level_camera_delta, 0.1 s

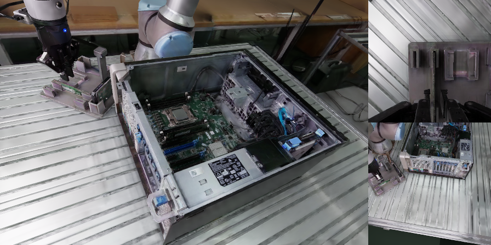R -287 411 509, 0 100 0, 33 0 94, 17. Camera 494, 12 74 66, 99 -16 0

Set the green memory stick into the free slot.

R501524500500500500501
